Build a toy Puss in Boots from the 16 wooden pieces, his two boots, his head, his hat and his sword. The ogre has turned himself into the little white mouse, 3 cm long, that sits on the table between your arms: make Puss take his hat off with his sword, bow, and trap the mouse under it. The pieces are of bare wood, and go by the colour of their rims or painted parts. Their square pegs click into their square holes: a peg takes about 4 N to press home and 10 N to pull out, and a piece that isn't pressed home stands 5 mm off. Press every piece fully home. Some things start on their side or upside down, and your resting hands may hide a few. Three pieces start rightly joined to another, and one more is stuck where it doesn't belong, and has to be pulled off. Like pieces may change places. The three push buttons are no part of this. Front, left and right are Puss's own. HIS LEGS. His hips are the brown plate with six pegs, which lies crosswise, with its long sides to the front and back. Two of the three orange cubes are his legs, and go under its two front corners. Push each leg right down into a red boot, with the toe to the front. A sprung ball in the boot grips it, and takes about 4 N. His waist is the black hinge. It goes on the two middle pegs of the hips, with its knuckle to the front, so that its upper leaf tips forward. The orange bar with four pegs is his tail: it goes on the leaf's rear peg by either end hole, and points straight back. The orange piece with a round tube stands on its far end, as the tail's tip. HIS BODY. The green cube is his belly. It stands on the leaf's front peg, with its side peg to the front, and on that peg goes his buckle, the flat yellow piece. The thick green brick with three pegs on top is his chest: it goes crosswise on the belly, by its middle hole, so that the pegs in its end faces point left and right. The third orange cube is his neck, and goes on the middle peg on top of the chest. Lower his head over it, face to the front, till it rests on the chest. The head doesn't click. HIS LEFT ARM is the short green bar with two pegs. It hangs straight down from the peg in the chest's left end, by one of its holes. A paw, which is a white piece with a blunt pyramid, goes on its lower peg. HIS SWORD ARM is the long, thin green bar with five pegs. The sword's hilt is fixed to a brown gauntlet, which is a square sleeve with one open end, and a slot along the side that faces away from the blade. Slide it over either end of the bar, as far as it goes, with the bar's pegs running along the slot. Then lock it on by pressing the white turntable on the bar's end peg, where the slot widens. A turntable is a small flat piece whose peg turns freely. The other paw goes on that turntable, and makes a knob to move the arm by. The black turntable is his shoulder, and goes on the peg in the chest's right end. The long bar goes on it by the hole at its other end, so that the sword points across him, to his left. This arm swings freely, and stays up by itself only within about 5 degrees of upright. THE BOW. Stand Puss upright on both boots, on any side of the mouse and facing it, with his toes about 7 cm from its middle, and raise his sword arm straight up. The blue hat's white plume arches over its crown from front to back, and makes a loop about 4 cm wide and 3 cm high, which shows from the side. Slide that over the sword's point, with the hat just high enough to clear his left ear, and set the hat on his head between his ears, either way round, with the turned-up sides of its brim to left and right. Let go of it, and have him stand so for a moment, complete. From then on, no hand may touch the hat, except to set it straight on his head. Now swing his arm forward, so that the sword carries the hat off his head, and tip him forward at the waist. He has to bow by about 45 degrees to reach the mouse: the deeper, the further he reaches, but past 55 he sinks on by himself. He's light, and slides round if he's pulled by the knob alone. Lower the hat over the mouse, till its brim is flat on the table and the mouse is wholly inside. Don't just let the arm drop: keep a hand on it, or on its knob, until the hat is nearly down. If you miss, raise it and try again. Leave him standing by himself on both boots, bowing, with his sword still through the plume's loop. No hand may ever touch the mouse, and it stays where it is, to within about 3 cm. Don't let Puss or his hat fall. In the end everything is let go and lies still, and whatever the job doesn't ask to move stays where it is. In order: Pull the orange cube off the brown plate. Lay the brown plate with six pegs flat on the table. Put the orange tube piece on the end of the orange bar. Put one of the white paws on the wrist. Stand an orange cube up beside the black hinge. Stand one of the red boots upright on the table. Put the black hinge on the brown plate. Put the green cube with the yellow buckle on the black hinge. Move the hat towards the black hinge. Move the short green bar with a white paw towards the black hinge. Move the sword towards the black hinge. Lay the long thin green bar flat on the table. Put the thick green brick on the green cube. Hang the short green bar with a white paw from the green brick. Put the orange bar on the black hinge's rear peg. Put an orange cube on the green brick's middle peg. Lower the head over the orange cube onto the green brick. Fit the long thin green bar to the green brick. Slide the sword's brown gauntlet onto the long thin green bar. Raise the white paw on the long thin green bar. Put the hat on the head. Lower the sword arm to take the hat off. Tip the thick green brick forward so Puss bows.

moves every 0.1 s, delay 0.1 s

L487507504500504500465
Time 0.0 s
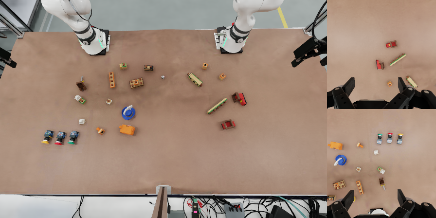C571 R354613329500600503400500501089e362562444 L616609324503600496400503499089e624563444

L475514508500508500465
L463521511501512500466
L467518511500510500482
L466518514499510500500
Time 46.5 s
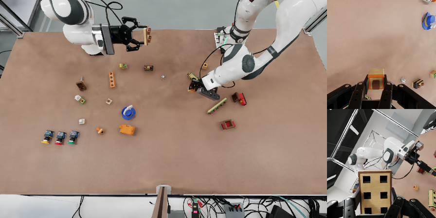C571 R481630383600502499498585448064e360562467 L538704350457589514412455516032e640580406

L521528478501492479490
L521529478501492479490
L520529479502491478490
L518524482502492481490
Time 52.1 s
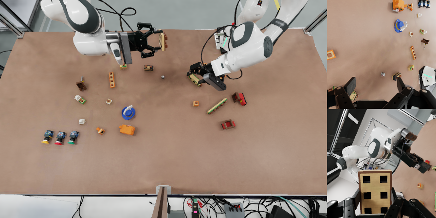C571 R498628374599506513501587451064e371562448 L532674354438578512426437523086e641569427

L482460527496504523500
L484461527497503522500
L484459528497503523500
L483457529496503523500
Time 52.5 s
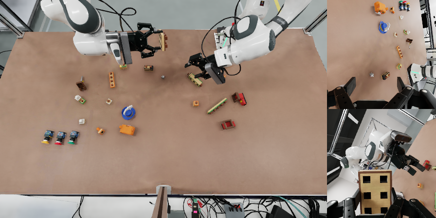C571 R498629374599506513501587452064e371562448 L527664360426567511438427528086e653573426

L485462527496503521500
L485460529495503522500
L484459529495503522500
L486464527495502520500
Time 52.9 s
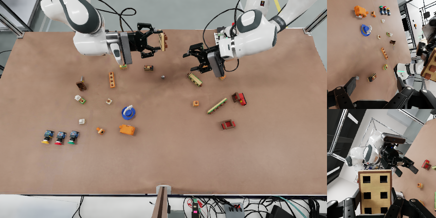C571 R498629374599506513501588452064e371562448 L522654365416553511453418534086e665580423

L483462528495502521500
L481461529495502522500
L483465527495502520500
L484467526496502520500
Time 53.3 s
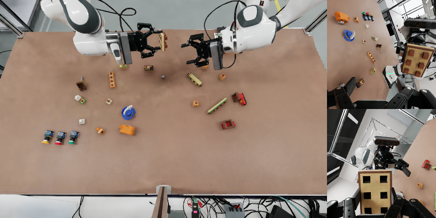C571 R498629374599506513501588452064e371562448 L517644371408538510468414539086e673590418

L487471524496501519500
L489474521496501517500
L490478519497501515500
L494484515498501511500
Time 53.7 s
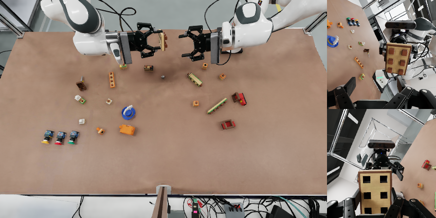C571 R498628374599506513501587451064e371562448 L512637375404525509482412543086e678601410

L495488512498500510500
L496490511497500510500
L495491511497500510500
L494490512497500510500
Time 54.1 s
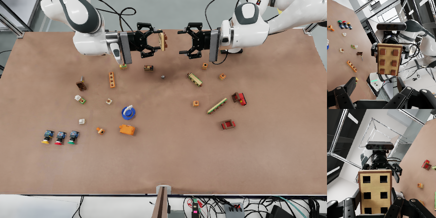C571 R498628374599506513501587452064e371562448 L510635377402517509489411545086e679610404

L494490512497500510500
L495489512496500510500
L497490511496500509500
L499491510497500507500
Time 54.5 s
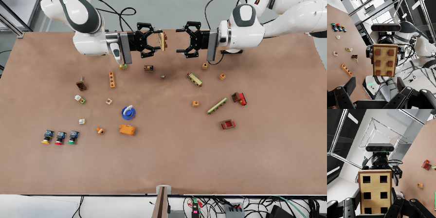C571 R498628374599506513501587452064e371562448 L508633378401510509495411546086e678618399

L501493508497500505500
L503494507497500503500
L504496507497500502500
L503497507496500501500
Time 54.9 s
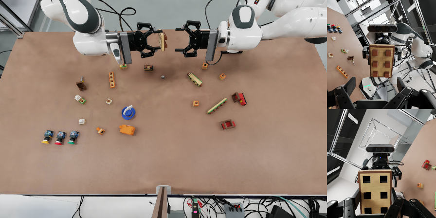C571 R498628374599506513501587452064e371562448 L507632378401507509498411546086e678623397

L503497507496500501500
L503497506497499501500
L503496505
L503495503
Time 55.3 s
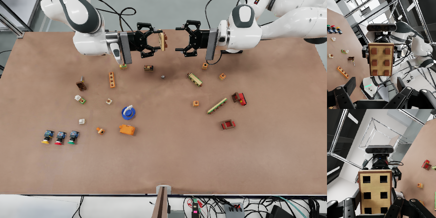C571 R498628374599506513501587452064e371562448 L507632380401507509498412548086e678623397

L502496501
L502498499
L502500499
L502501499
